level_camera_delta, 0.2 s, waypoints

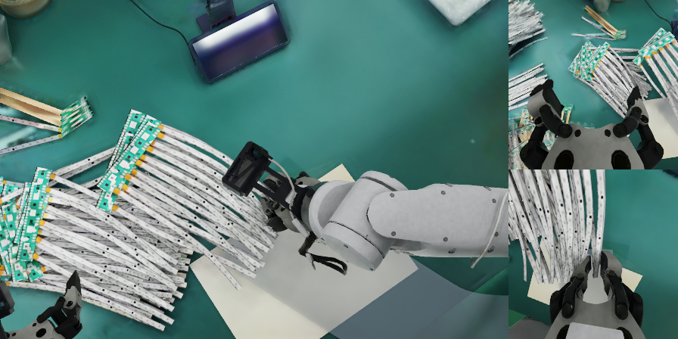R 24 943 199, -46 84 29, 55 2 83, 16. L -295 836 45, -36 59 72, 90 1 44, 121. Camera 1018, 0 97 25, 100 0 0

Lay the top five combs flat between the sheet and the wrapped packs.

R537498511497495499484
